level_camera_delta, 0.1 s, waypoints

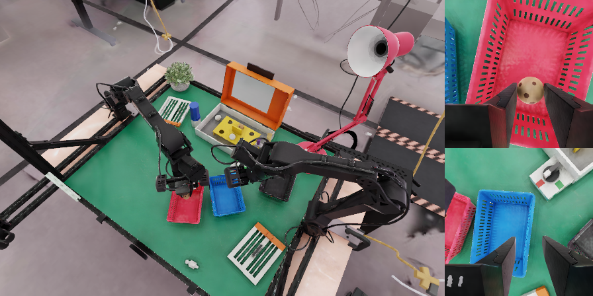R 79 756 388, -26 92 30, 94 17 30, 25. L -129 848 369, 5 95 -31, -99 1 -15, 25. Camera 914, 0 83 55, 100 0 0

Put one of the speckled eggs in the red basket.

R501500500500500500501 L500518500500500500494
